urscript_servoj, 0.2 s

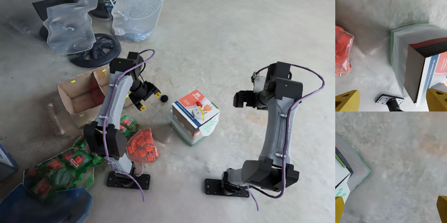R joints -13 78 97 -82 -6 -10, 280 -277 305, 47 0 -88, -2 -100 -1, 93. L joints -6 91 103 -91 20 -48, 287 143 268, 14 -37 -92, 62 -69 37, 64. Camera -180 36 894, 56 4 -83, 7 -100 0
servoj([-0.2242, 1.3604, 1.7012, -1.4378, -0.1031, -0.1765]) # right
rq_move(0) # right
servoj([-0.0987, 1.5886, 1.7914, -1.5881, 0.3552, -0.8420]) # left
rq_move(81) # left

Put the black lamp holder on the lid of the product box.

servoj([0.2007, 1.5158, 1.6930, -1.4514, 0.3868, -0.5388]) # left
rq_move(78) # left
